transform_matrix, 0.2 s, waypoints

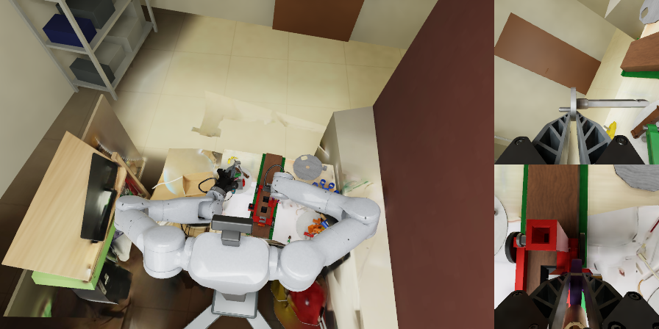R 388 -157 99, 28 -3 -96, -10 -99 0, 11. L 474 62 163, 95 -29 -14, -25 -40 -88, 5. Camera -155 -47 1355, 48 3 -88, 10 -99 2
right matrix: 0.956 -0.102 0.275 0.388 -0.098 -0.995 -0.029 -0.157 0.277 0.001 -0.961 0.099; gripper: 0.011
left matrix: -0.204 -0.250 0.947 0.474 -0.868 -0.402 -0.293 0.062 0.453 -0.881 -0.135 0.163; gripper: 0.005

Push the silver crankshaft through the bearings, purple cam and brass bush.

right matrix: 0.957 -0.097 0.274 0.388 -0.092 -0.995 -0.034 -0.157 0.276 0.008 -0.961 0.100; gripper: 0.000
left matrix: -0.040 -0.332 0.942 0.466 -0.833 -0.510 -0.215 0.072 0.552 -0.794 -0.256 0.145; gripper: 0.000
